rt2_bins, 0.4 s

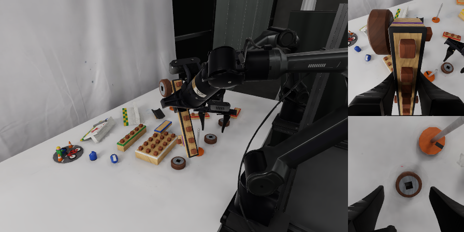R 230 34 63, -10 23 -97, 93 37 -1, 69. L 240 254 240, 64 -36 -68, -49 -87 1, 31. Camera -47 715 497, 50 -73 -47, -83 -56 0

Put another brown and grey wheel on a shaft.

0 129 129 110 128 128 128 78 128 128 128 128 128 128 255
